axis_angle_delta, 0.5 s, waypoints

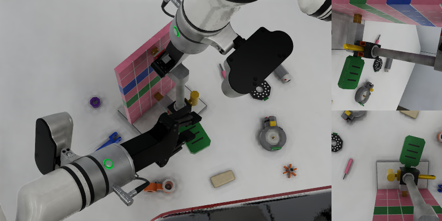R 397 1 252, 21 15 -97, -58 82 0, 24. L 287 -11 244, 40 -77 -49, 47 -29 83, 30. Camera 100 55 831, 35 -6 -93, -16 -99 0

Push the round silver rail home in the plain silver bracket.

right gripper: 0.0
left position: 1.3 0.1 -0.9; rotation: -0.14 0.70 0.70 33.6; gripper: 3.1
